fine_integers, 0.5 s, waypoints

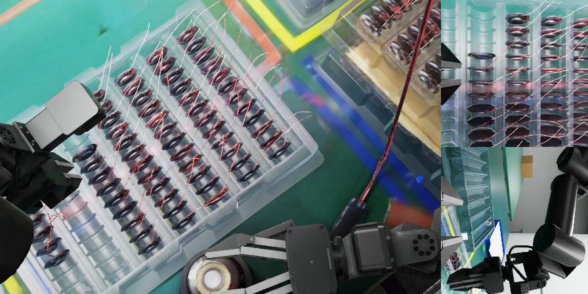R 223 7 177, 50 87 -3, 87 -50 0, 36. L 449 90 73, 0 -26 -96, -100 0 -1, 13. Camera 187 32 884, 21 -15 -97, -60 -80 0
22273,674,17659,-16109,-9357,-15651,3614,44886,9040,7325,20782,-20840,2851,1305

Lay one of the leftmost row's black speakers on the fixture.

22272,697,17676,-16118,-9355,-15651,3692,38981,15619,6859,20804,-20773,2857,1372
